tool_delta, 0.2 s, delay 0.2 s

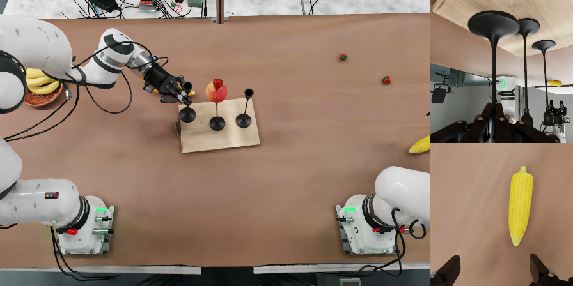R 789 855 397, -1 100 2, 50 2 -87, 89. L -115 825 482, 76 39 -52, 56 1 83, 8. Camera 1030, -2 93 36, 100 2 0

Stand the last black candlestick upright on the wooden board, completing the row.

R546534534498501507501 L522489520492489498492
